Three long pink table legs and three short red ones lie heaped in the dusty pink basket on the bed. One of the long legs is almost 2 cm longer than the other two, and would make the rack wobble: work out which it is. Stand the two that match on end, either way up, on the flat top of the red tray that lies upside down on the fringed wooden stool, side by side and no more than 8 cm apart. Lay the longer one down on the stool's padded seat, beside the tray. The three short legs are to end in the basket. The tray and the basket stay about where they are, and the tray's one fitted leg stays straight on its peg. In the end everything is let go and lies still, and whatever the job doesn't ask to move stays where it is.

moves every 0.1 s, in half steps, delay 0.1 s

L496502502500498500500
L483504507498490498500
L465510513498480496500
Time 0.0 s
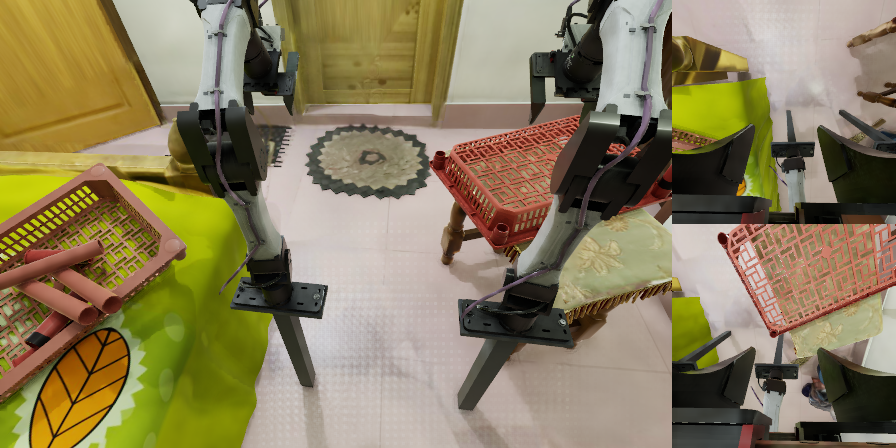C547 R600602409506586550599502484087 L458601435510587548598499481087

L442516519497466494500
L419524525497452490500
L401532529495442486500
L383538527497432484500
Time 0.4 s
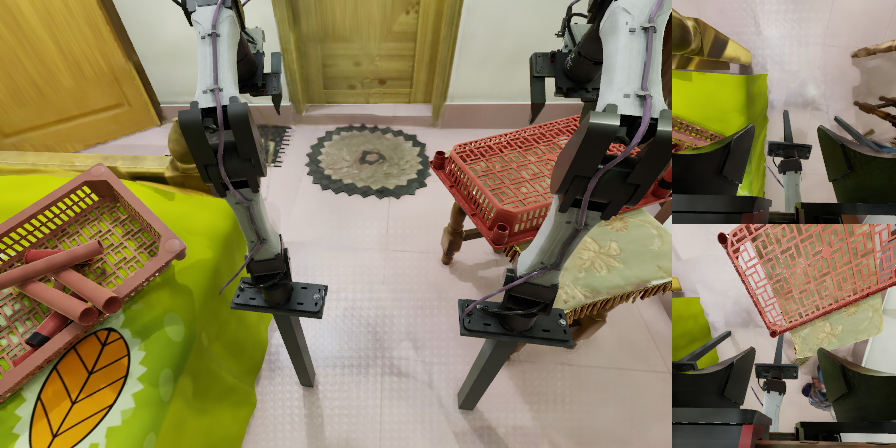C547 R600602409506586550599502484087 L446604437502588548600496503087

L368540520500424482500
L355544509500418480500
L342546495502414478500
L331550478504410478500
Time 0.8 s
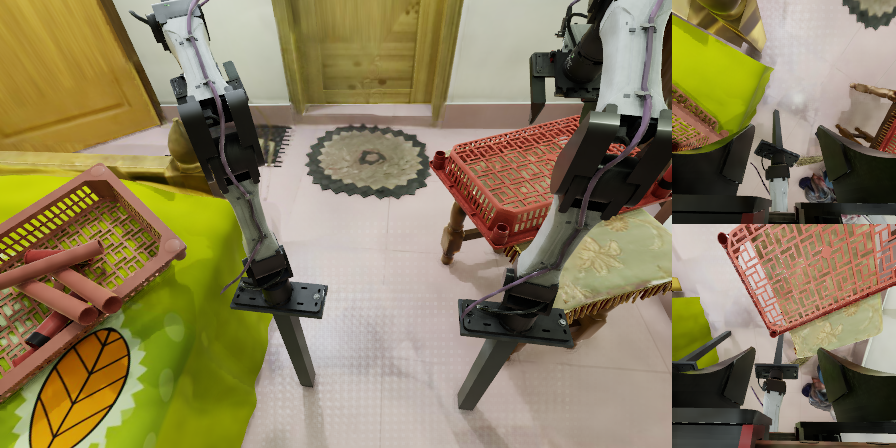C547 R600602409506586550599502484087 L421610437488589544588489546087

L329554460508406477500
L331552442510404477500
L334552424514404479500
L344554409516406479500
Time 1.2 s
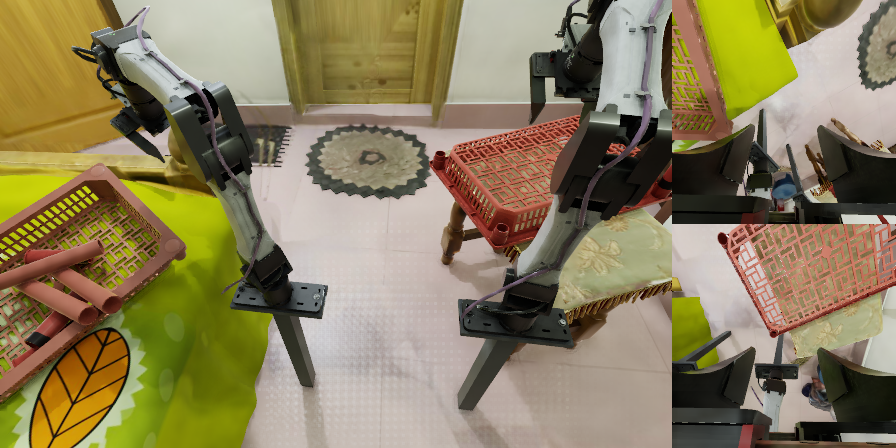C547 R600602409506586550599502484087 L390618426475590535550482584087

L355556396516408479500
L370552388518412482500
L384552385517418486500
L404550383517424486500
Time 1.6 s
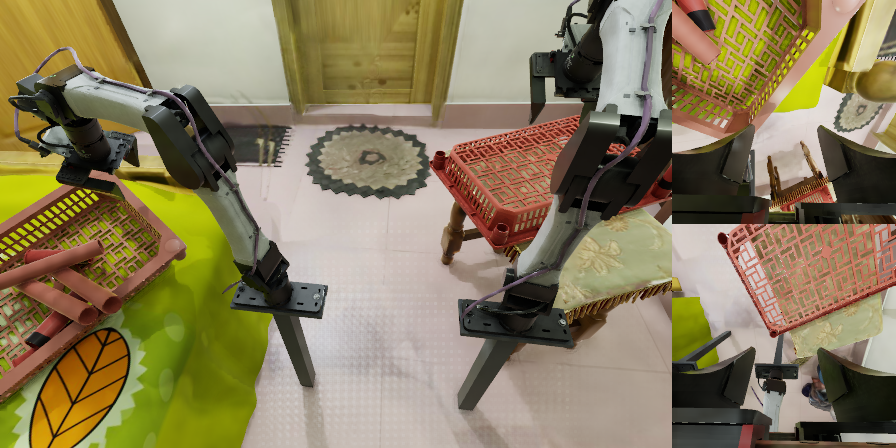C547 R600602409506586550599502484087 L366626404467591524501475597087

L422546390517432490500
L437540402517440492500
L453536417515452491500
L463528440515462493500
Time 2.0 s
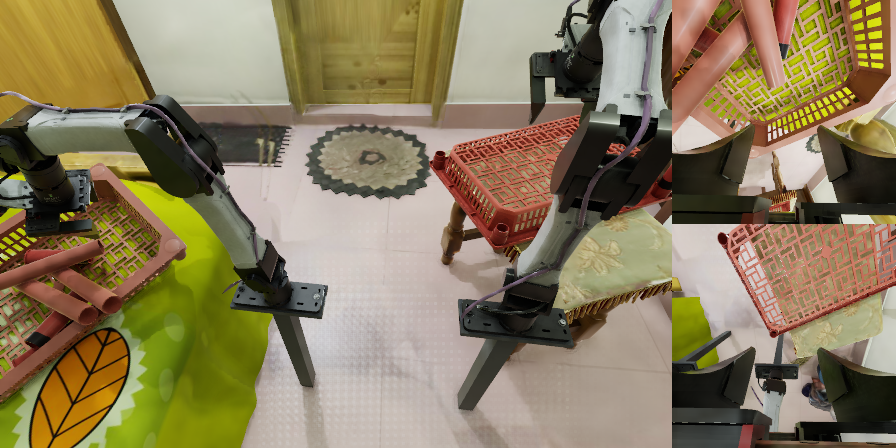C547 R600602409506586550599502484087 L355631383464592516467471590087

L477524466512476495500
L487518491510488497500
L494514503508496497500
L495512508506498497500
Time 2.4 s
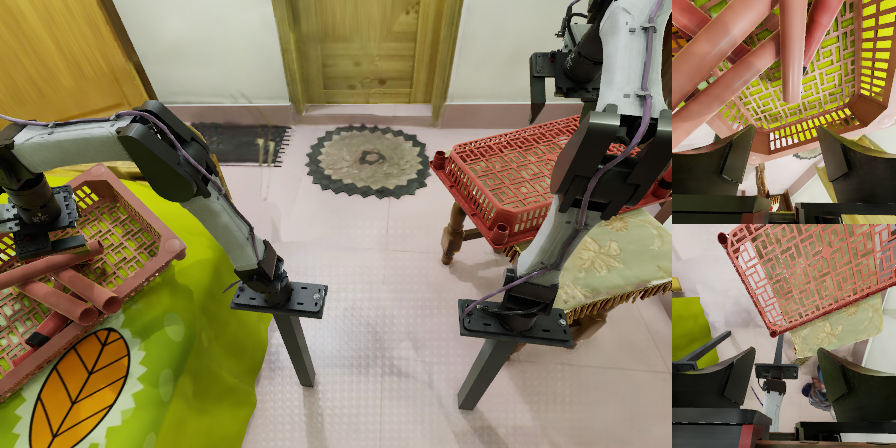C547 R600602409506586550599502484087 L352633378463592515458469585087

L497512506506498497500
L497512506506500497500
L497512506506500497500
L499512506
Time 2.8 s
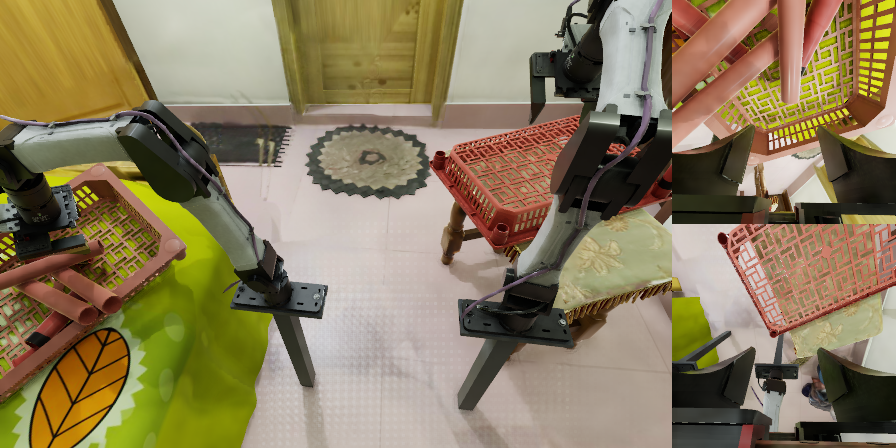C547 R600602409506586550599502484087 L352633379463591516458468585087

L500508502
hold
hold
hold
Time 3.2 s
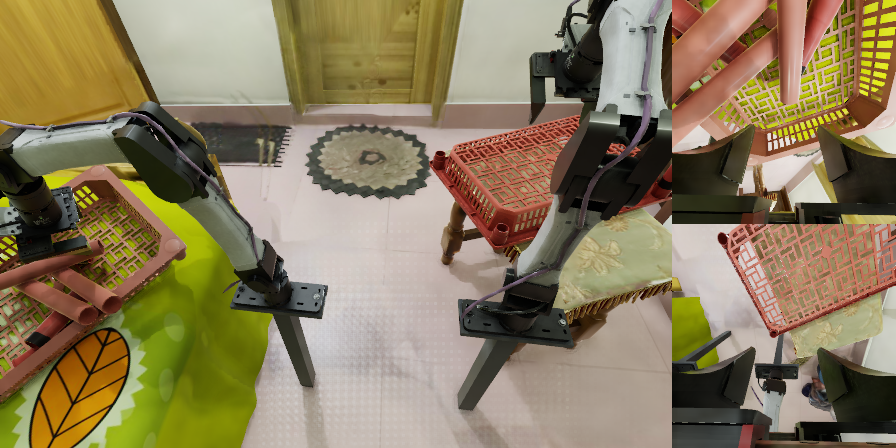C547 R600602409506586550599502484087 L352634379464592518457467584087

hold
hold
L494506501498500500481
L490512503498500500481
L475528508498500500484
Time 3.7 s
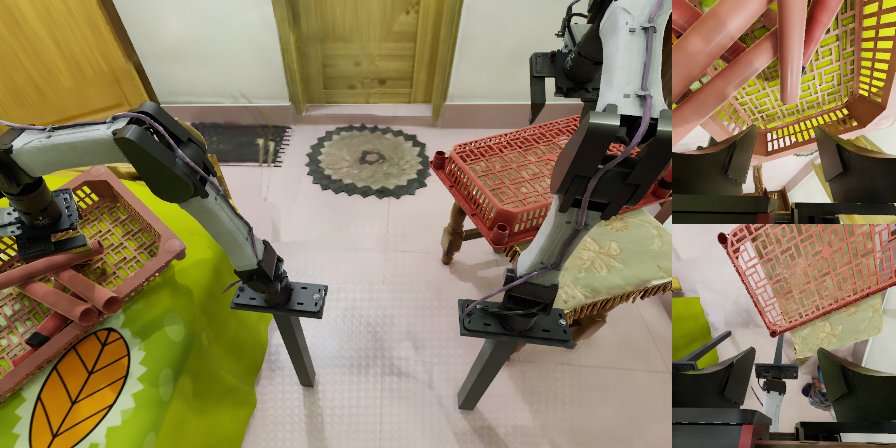C547 R600602409506586550599502484087 L351635379464592518457467584068

L465538513498500502495
L459550514
L457552514
L469538513
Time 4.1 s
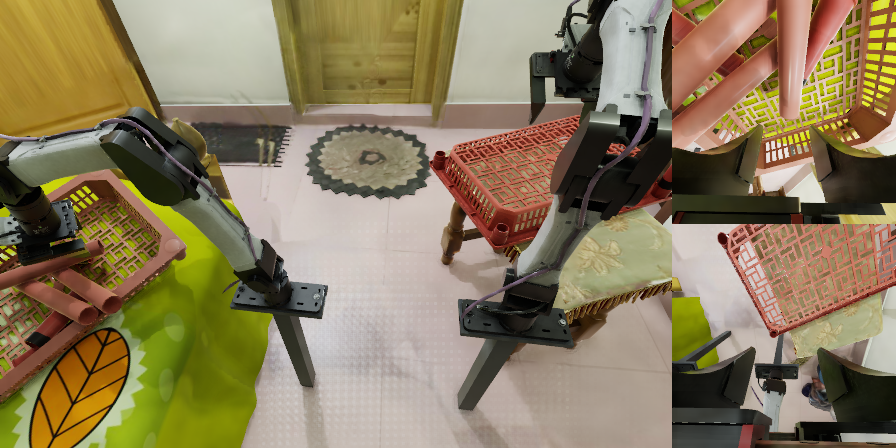C547 R600602409506586550599502484087 L346642380465592518455467583064

L475536514
L479534512
L481536512
L485530509
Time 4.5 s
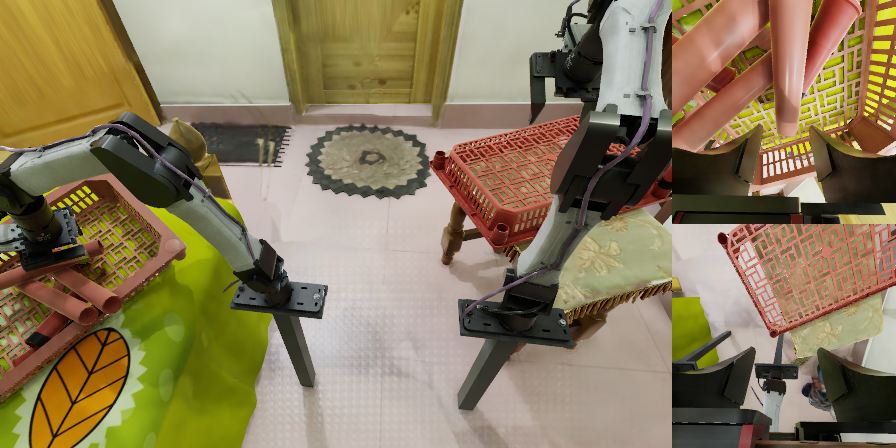C547 R600602409506586550599502484087 L343648381464592518456466583064

L487526509
L487522507
L489522507
L491526507
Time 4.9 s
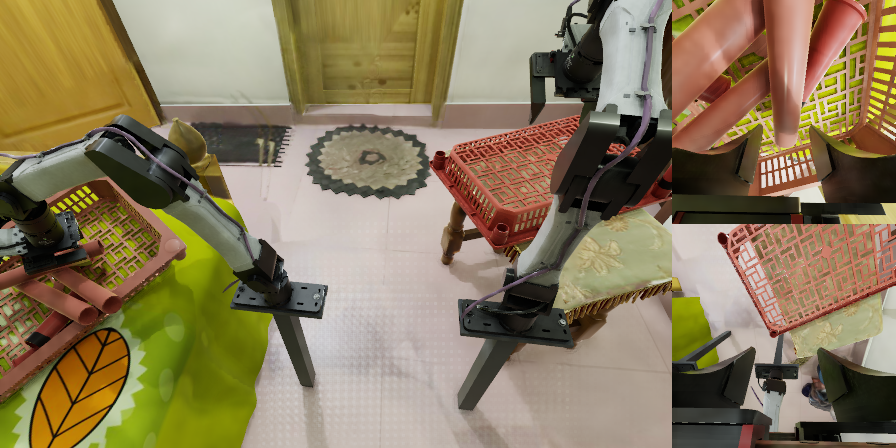C547 R600602409506586550599502484087 L341651382464591518456466583064

L493524507
L493522507
L493520505
L496516504
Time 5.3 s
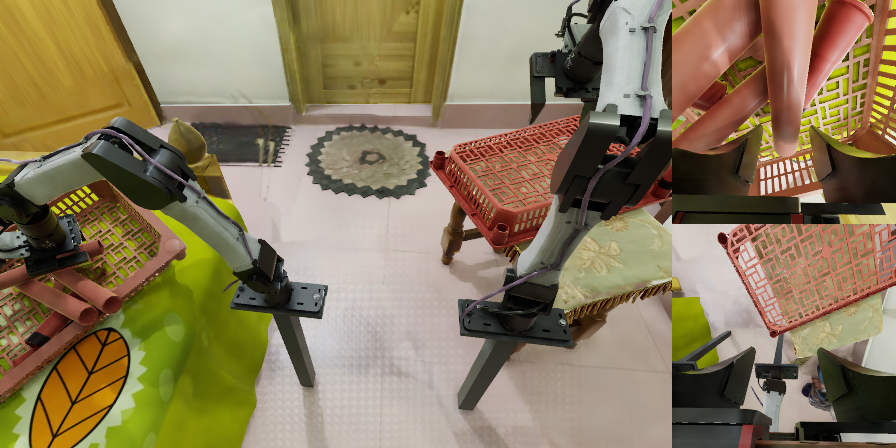C547 R600602409506586550599502484087 L340653382463591519456466583064

L498514504
L500510504
L502508504
L502510502
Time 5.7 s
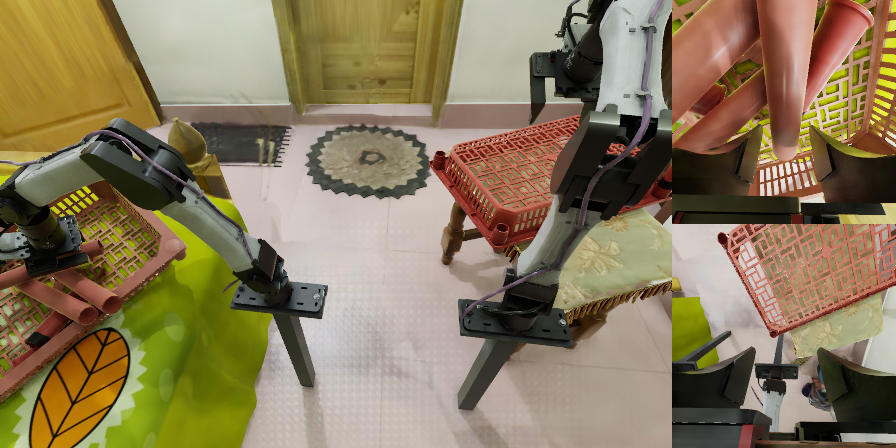C547 R600602409506586550599502484087 L339654383463591519456465583064

L502510502
L502508502
L500506500
L500502496
hold
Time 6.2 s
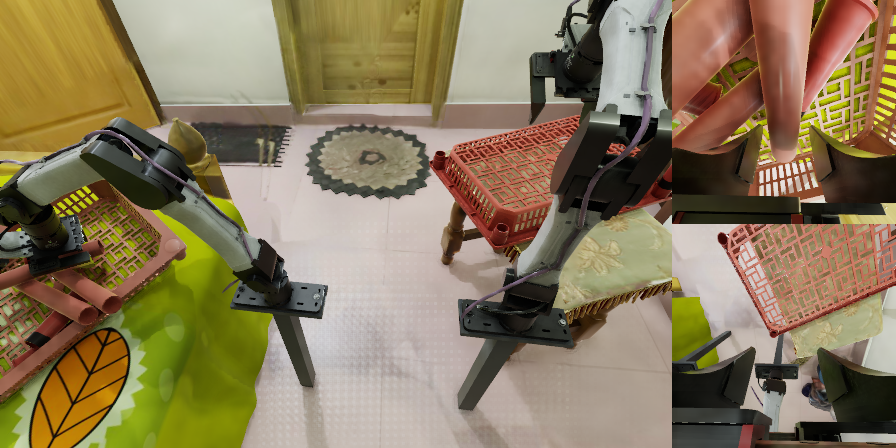C547 R600602409506586550599502484087 L340655383464592518457467584064

hold
hold
hold
L500500500502500500460
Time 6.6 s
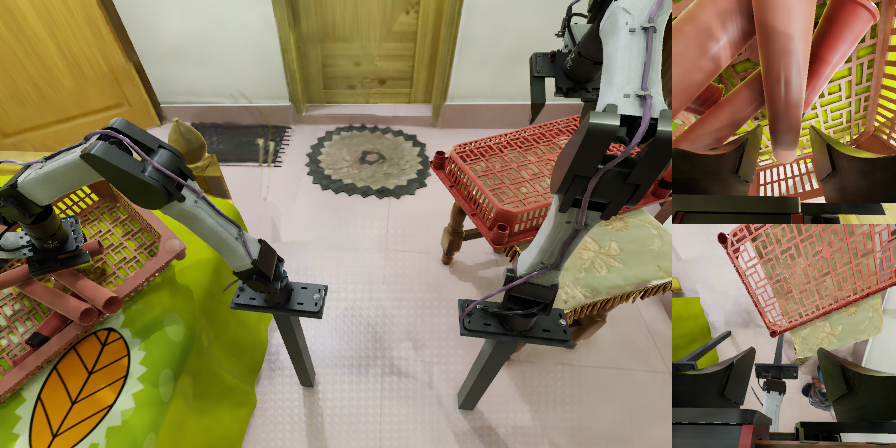C547 R600602409506586550599502484087 L339655383464592517456467584064

L500500500502500500460
L500500500502500500460
L500498500500500500467
L500498500500500500467
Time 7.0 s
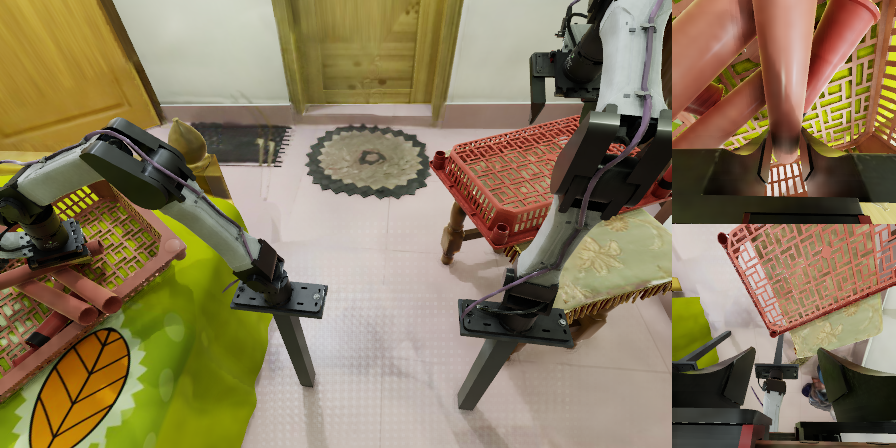C547 R600602409506586550599502484087 L339655383464592517456467584033

L500500500500500500467
R492500503504498500500 L500488500
R486500505508496503500 L502478500
R467498511518492506495 L506454501
R448490517529488509495 L512430499
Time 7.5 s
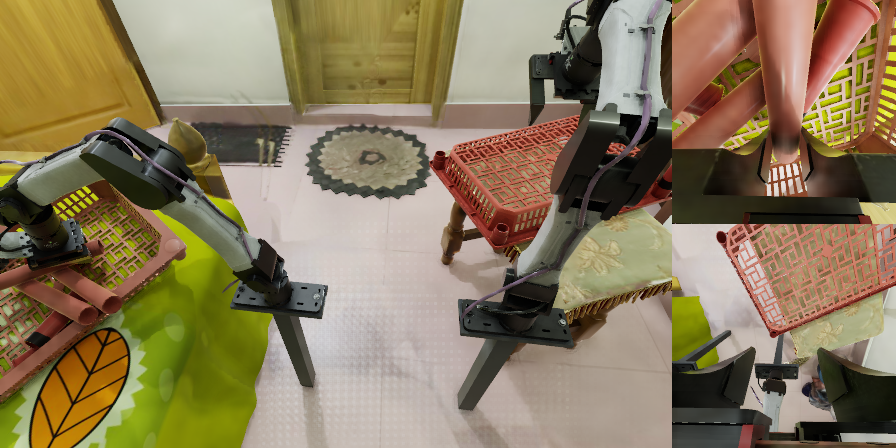C547 R599604410506587549599503484085 L340655383464592517456467584033

R422478523543482514494 L528412501502506502490
R409470532552480519500 L542404504503510506490
R404468539554476523495 L565406514507522513490
R403468545556474525500 L580404525510534521490
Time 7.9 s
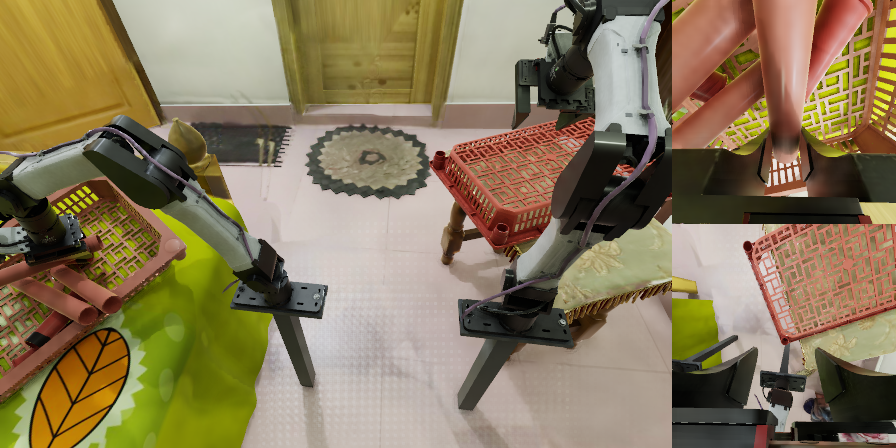C547 R588604411495578563599511495079 L343649383465592518457468584033

R405468550556472525500 L593418535512544523490
R403466549556470527500 L589430538514548527490
R401458549556468527495 L582440546515552530490
R401454547556466527495 L578442549517554532490
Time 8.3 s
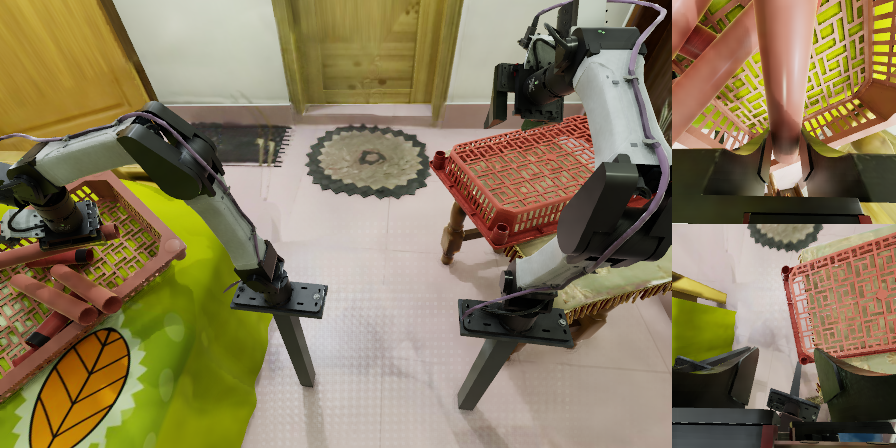C547 R574606416478562575597521511075 L359642386464589528474462589033

R401452545554464527495 L574442551519556536490
R402450543554464527500 L574442551521556536490
R400446541554462527500 L576444551521556536490
R398444537552460527500 L575446553521556536490
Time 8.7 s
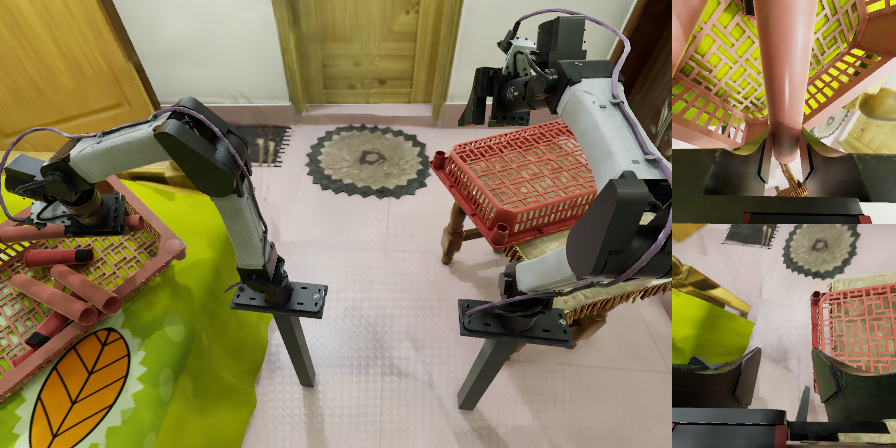C547 R561607422459545580591529530071 L372639392464583542497454589033

R401440533552458527500 L577450553523556536490
R401438529552456527500 L582452552523556536490
R401442527550454527500 L582454552525556536490
R399446527548452526500 L584454552525556536490
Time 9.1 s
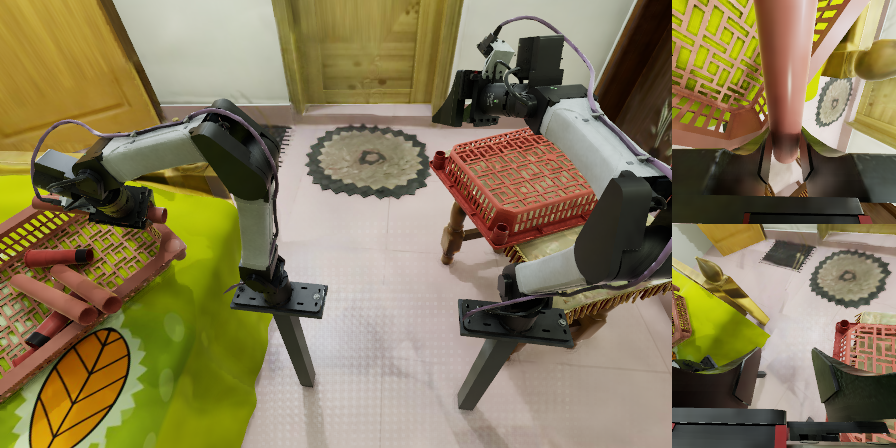C547 R547604426440525576580531552071 L386636398467576556521448583033

R399452527546450524500 L584456552525556534490
R401454523544450524500 L586458550527556535490
R402452519544450522500 L588460548527556533490
R402452513544448520500 L592464549527556533490
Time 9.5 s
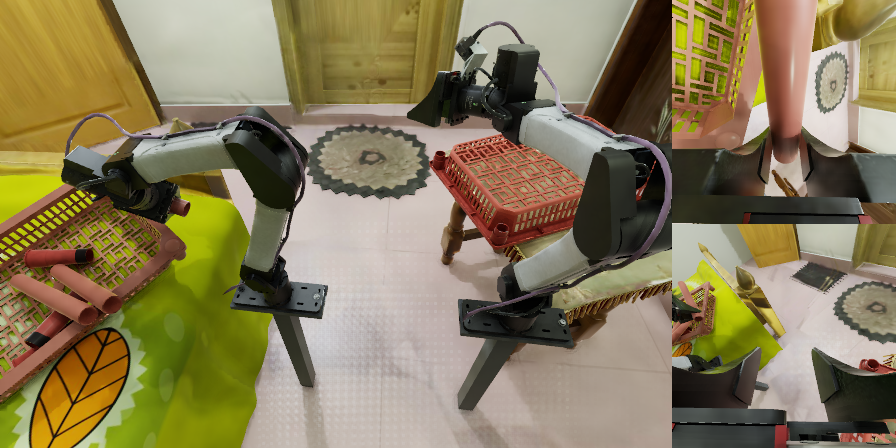C547 R533604432423507564563530572071 L399634403474567570545444570033

R411454508543452518500 L594464549527556531490
R419456503539456516500 L596466547529556531490
R440454498535464513500 L596468545529556529490
R454450496531472511500 L598470543532554527490
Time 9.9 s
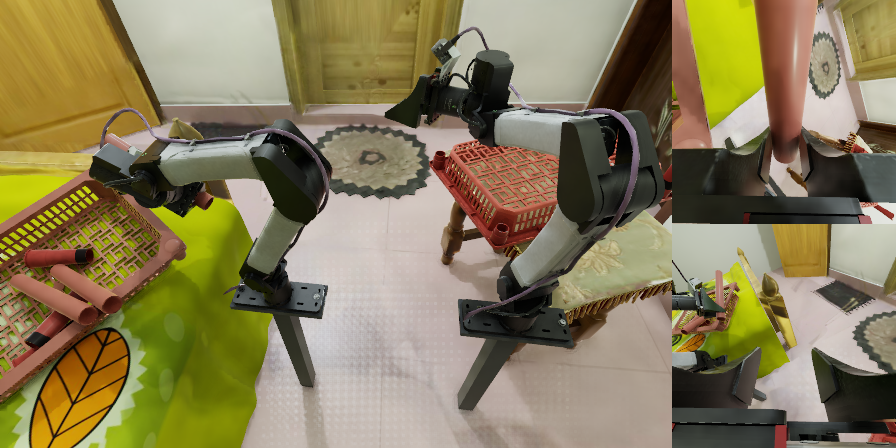C547 R521605435412496547545525586071 L413633409486558580565444552033

R470446493527480511500 L598468543532554527490
R481446492523486508500 L597468541534552527490
R487452491518490506500 L594468543534552527490
R489460493514492503500 L593468541536552525490
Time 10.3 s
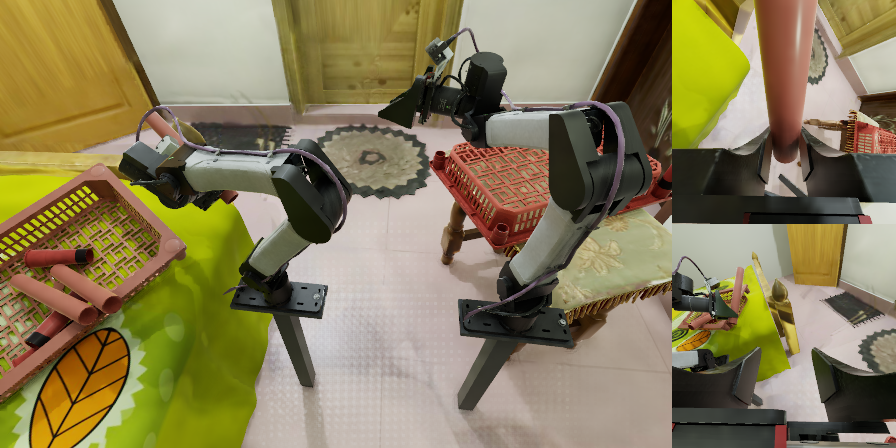C547 R519602435410490542539520590071 L428633414502549587579445529033

R488466495512494503500 L591468540536552525490
R490468495512494503500 L589468538538550524490
R492474497508496503500 L591468538538548522490
R494484497 L589468538538546520490
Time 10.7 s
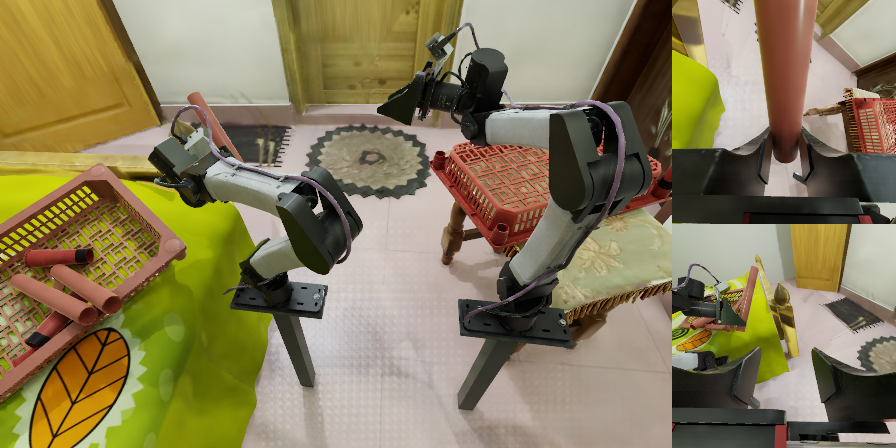C547 R518599435409487539537516591071 L443634419520540589587451502033

R498494500 L589466538539546518490
L585464538541544518490
L583464538541542518490
L579464537543540518490
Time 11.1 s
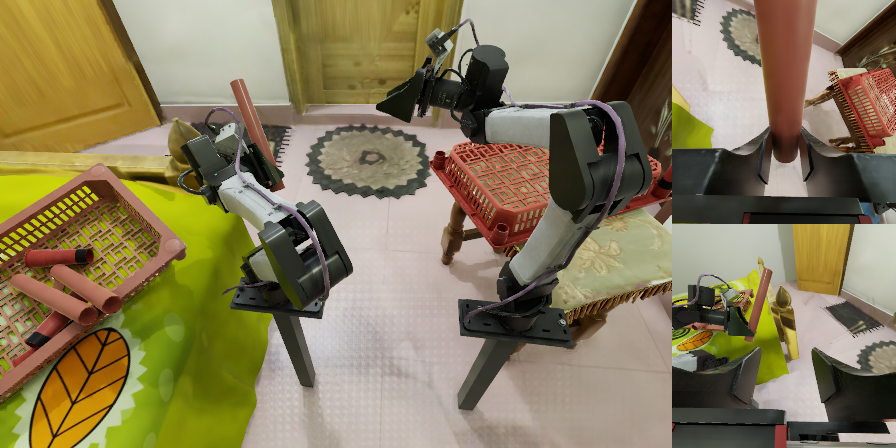C547 R517598435409487539536516592071 L459634423542531586586456474033

L575462539545538518490
L573462541545536516490
L572462543547534514490
L572466545545534512490
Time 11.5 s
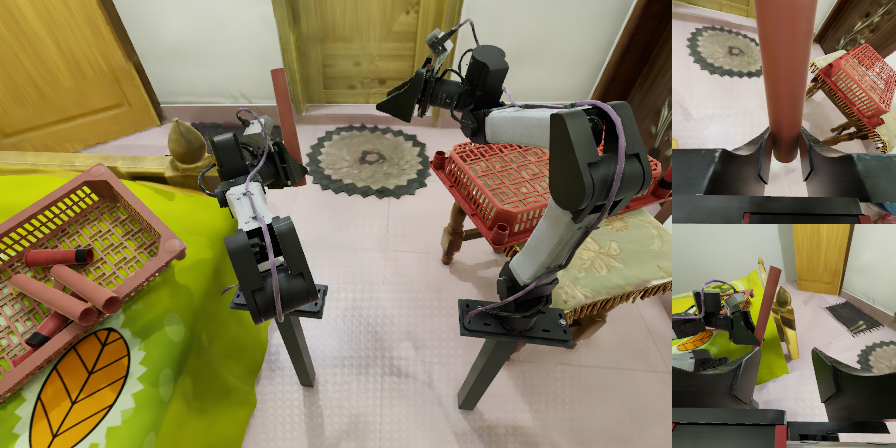C547 R517598435409487539536516592071 L473634427560521577579466448033

L574464545547534512490
L574458545551534511490
L572454543553534509490
L565454540554530507490
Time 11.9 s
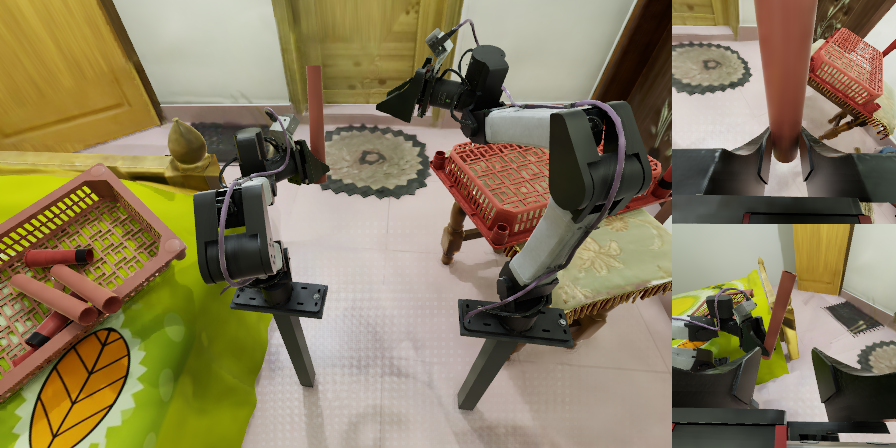C547 R517598435409487539536516592071 L486638431575517565566473430033

L551450533550524507490
L544446528550520505490
L538446524546518504490
L534448523544518504490
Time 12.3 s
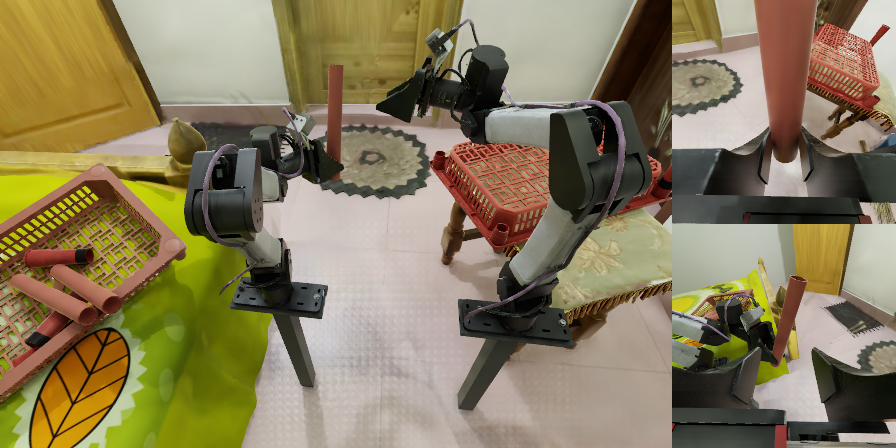C547 R517598435409487539536516592071 L494639434581511557558480421033

L530446521540516504490
L526444520540514504490
L524440518538514501490
L522442518536514501490
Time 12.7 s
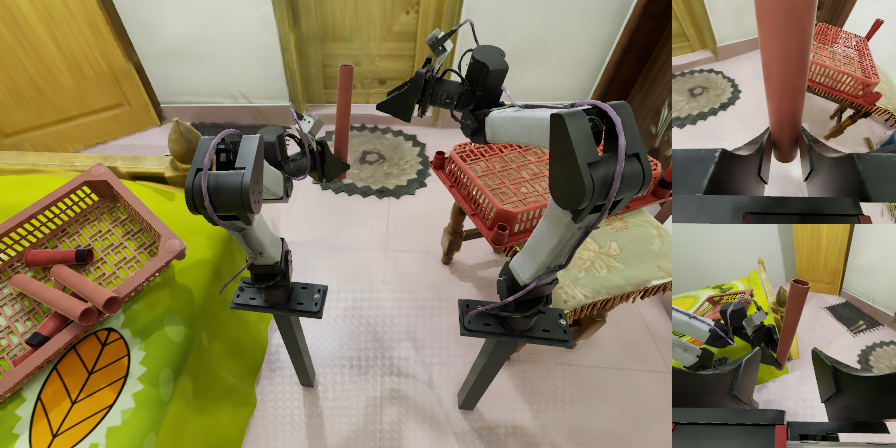C547 R517598435409487539536516592071 L497639435584509554555485418033

L523446516534514501490
L525446516534516501490
L523448514532514501490
L517448512530512501490
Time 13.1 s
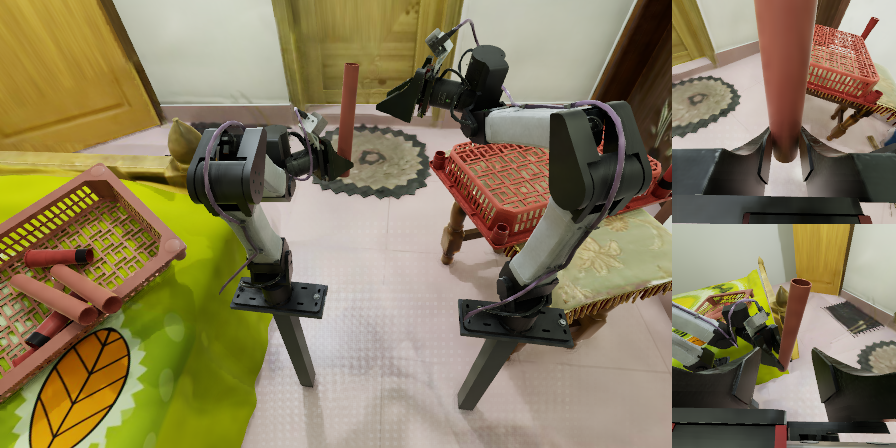C547 R517598435409487539536516592071 L499639437586507551551488415033

L513448509528508501490
L509448509526508500490
L509452509526508500490
L509452511526508500490
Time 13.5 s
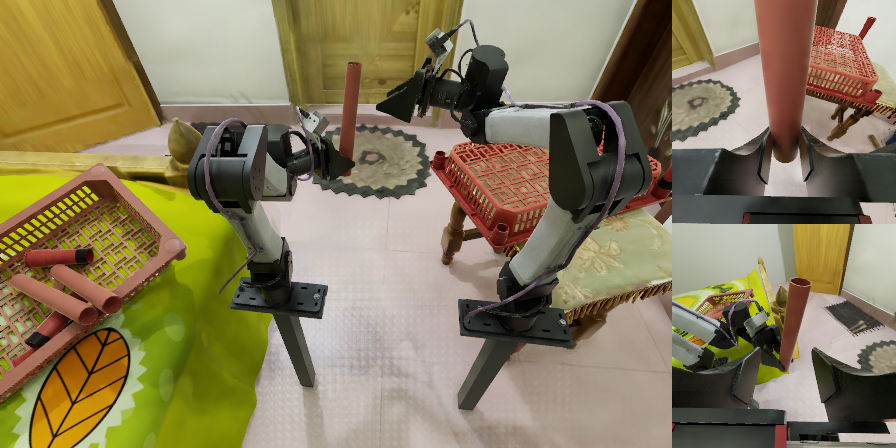C547 R517598435409487539536516592071 L500639437586506550551490414033

L507452511524506500490
L507460509520506502490
L504476502514504501490
L502486498508502501490
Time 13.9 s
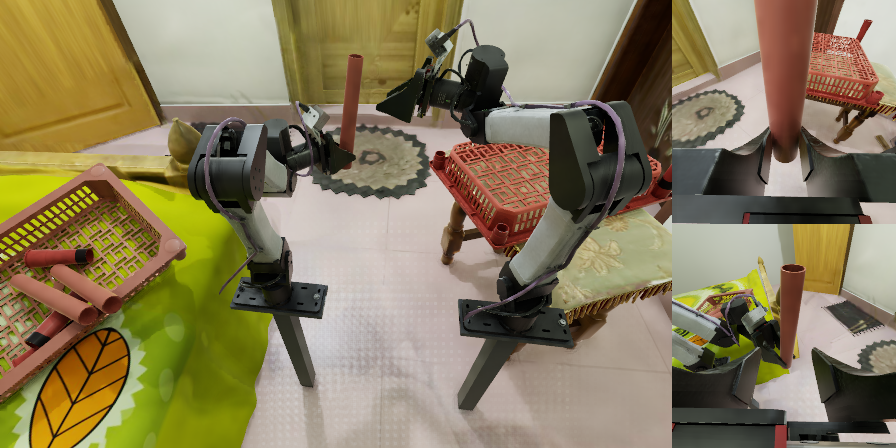C547 R517598435409487539536516592071 L501634438588502548548498412033

L500492496
L500494498
L500496498
hold
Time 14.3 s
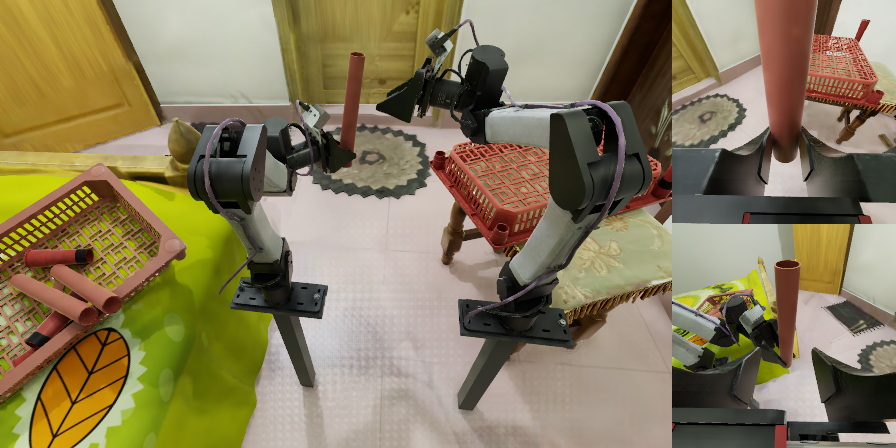C547 R517598435409487539536516592071 L501633438588501548548500412033

hold
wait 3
R490498503
R481496508
R460492516502498498500
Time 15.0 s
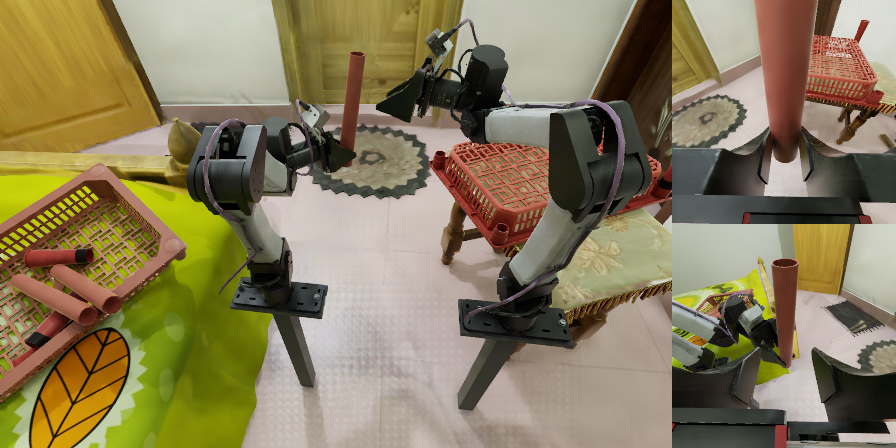C547 R517597435409487538536516592071 L501632438588501548548500412033

R441490525
R429490534
R426494537500506496500
R434498538500508496500
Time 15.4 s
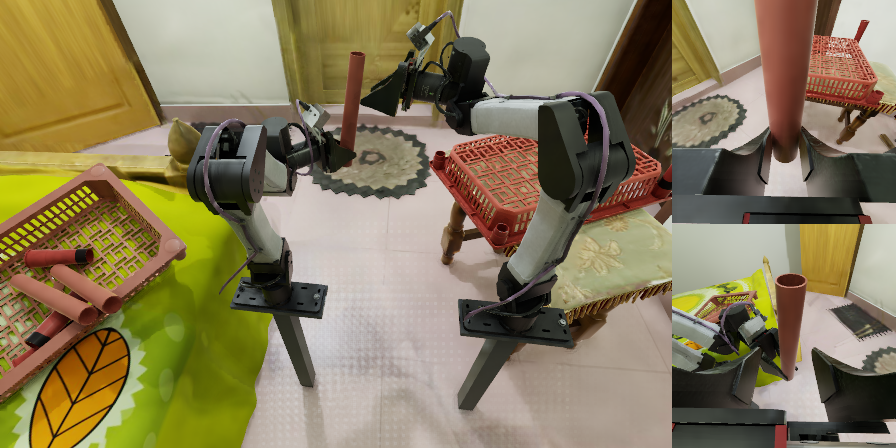C547 R506595439407487534532516593071 L501632438588501548548500412033

R443500535500510498500
R461502529500510498500
R476504522500510498500
R491502515500508498460
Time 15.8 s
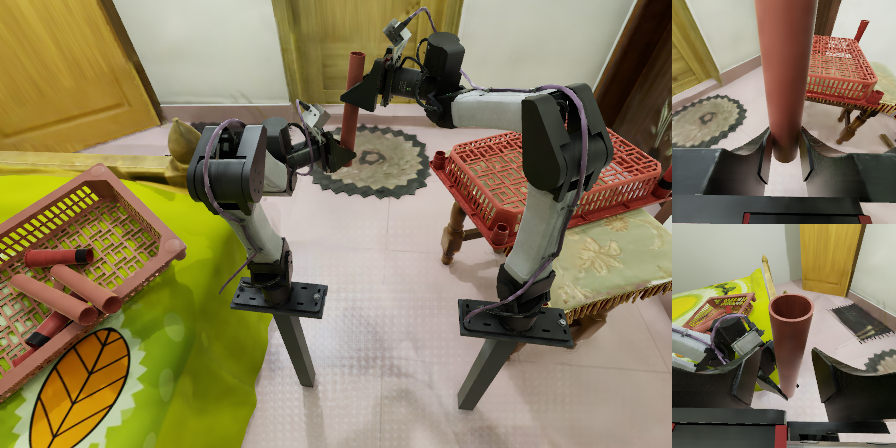C547 R498595442407489535533516593071 L501632438588501548548500412033

R495500512502506498460
R497502508502506500460
R495502506502504500467
R495502506502504500467
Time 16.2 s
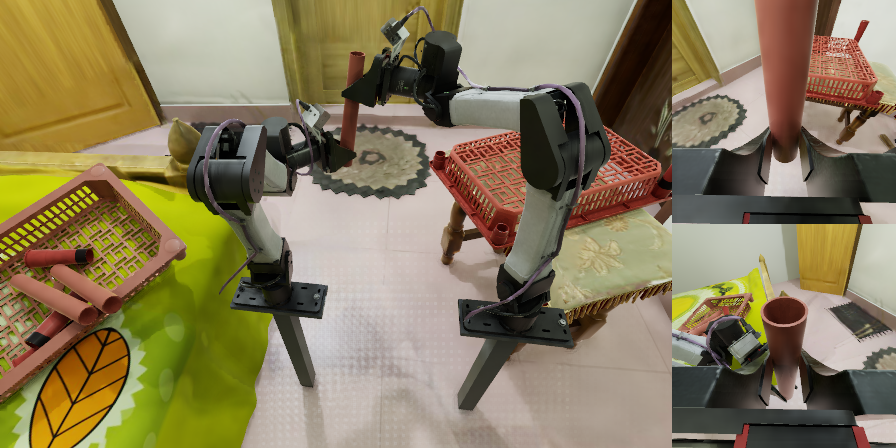C547 R498595443408489537535516592033 L501632438588501548548500412033

R495502506502504500467
R495502506 L500504498498500500530
R497502506 L500504498498500500530
R498502504 L500502500498500500527
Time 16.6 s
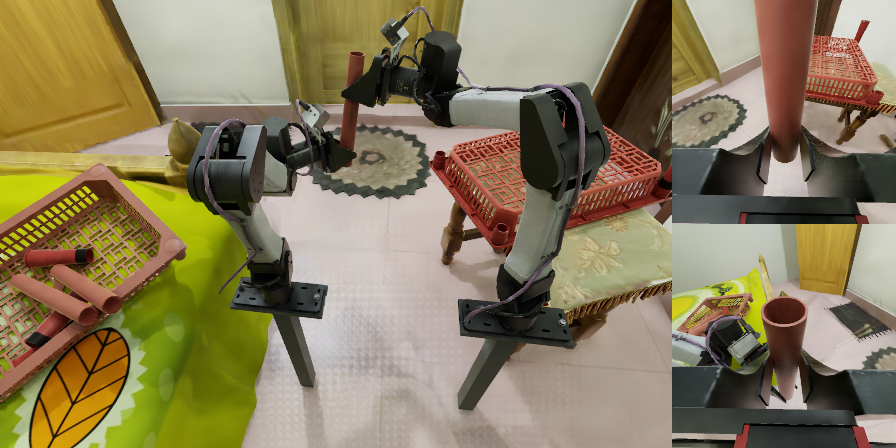C547 R497596444408489538536516592033 L501632438588501548548500412060

hold
R502494498
R502494496
R502494496
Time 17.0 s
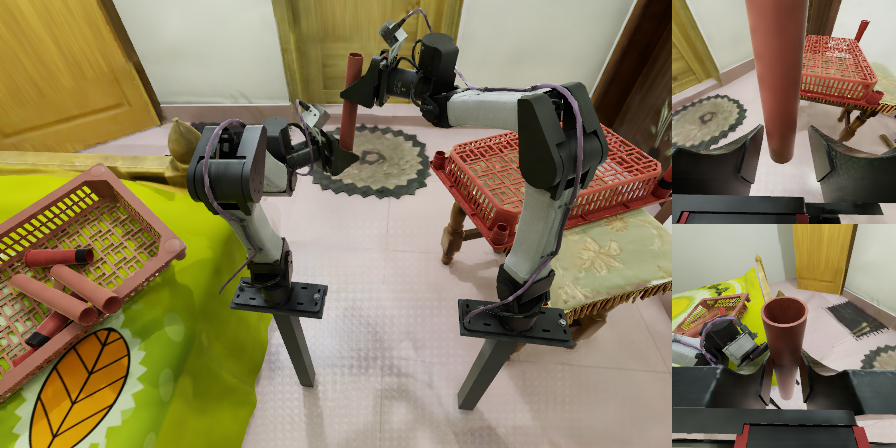C547 R497596444408489539537516591033 L501632438588501548548500412062

R508494497504500500490 L492502495
R516494497504502500490 L485502493
R536496503502510500490 L467502483
R554496505502516500490 L454502474
R574494507502524500490 L439504466494494501500
R590484508506528501490 L436506458488490501500
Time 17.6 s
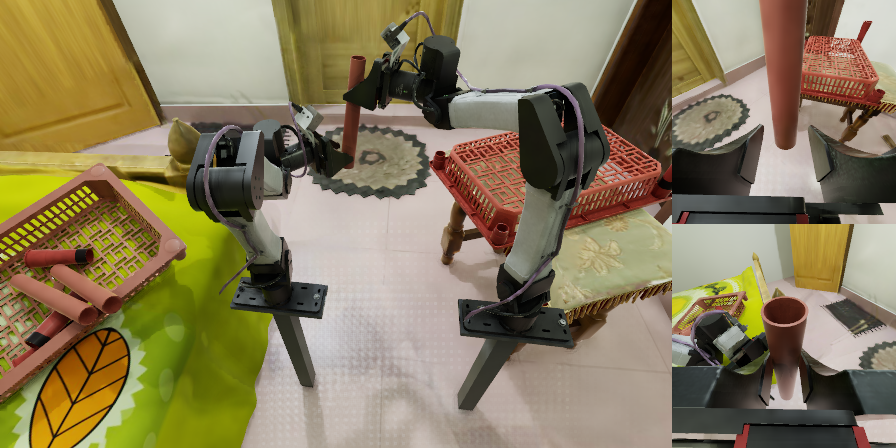C547 R501599446410491543542517589033 L495631436586500551551501414062

R596476507508532501490 L434510456480480500500
R596478507506532501490 L436518458474474500500
R594486507504532498490 L435526462468466499500
R594492509502532498490 L433534464462462499500
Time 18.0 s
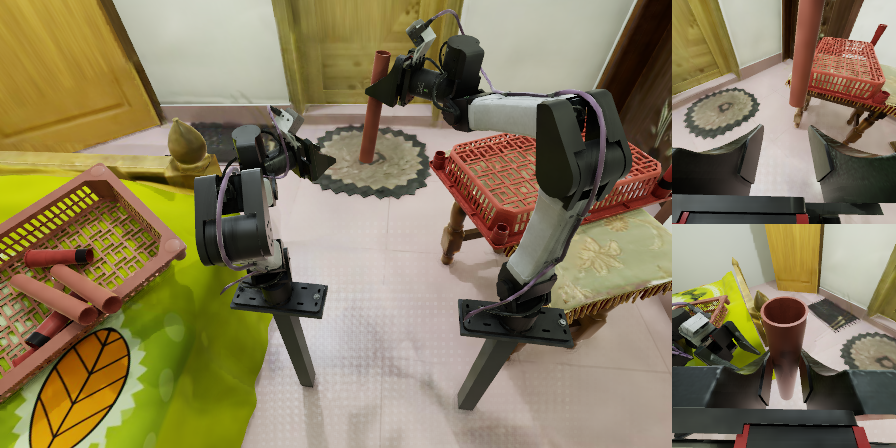C547 R515596448418490557555514582033 L484628430578501563563499422062

R594498509500532498490 L431540468458456498500
R594502507498532498490 L427544469454454498500
R594504507498532498490 L427542469454452498500
R594504505498532498490 L422530471458452498500
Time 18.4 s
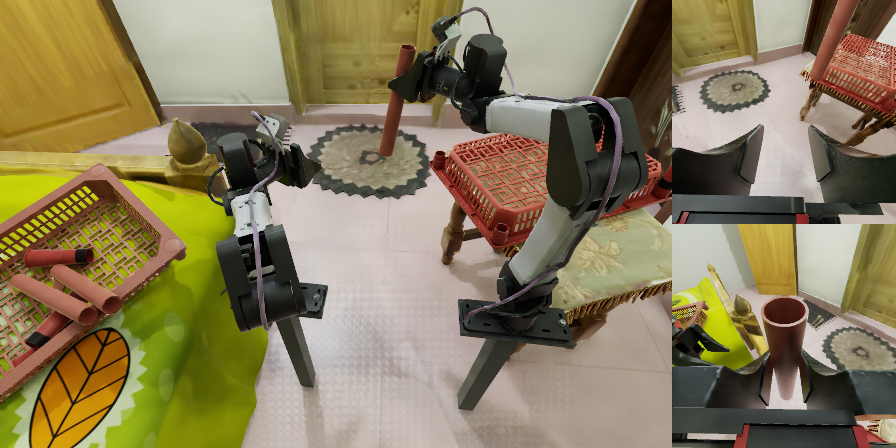C547 R529596451428490569568513572033 L473630425562511578579489439062

R594502505498532498490 L425516469462452502500
R592502504498532498490 L425514467462452502500
R592502504498532498490 L427512463461454504500
R592504502498532498490 L425514461463454505500
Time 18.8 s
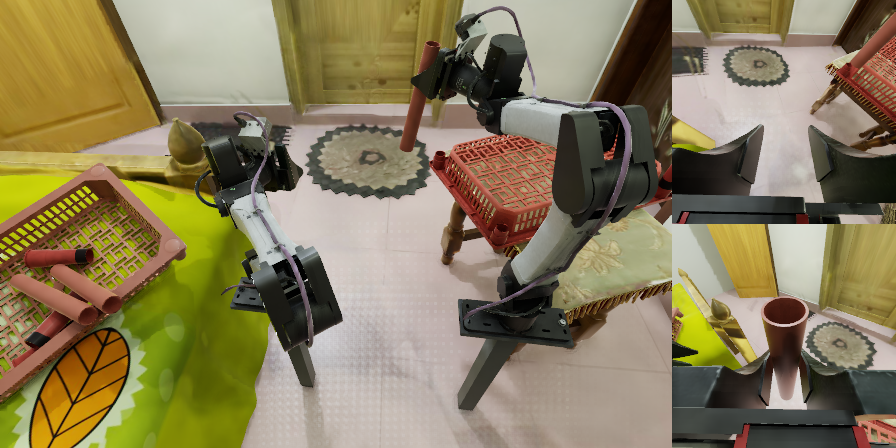C547 R543595454440490580579512561033 L461631422539525589592482464062

R592506502496532498490 L427512459463456505500
R592506502496532498490 L428510457463458505500
R592504502496532498490 L430506457463458507500
R592504500496532498490 L428508457463460507500
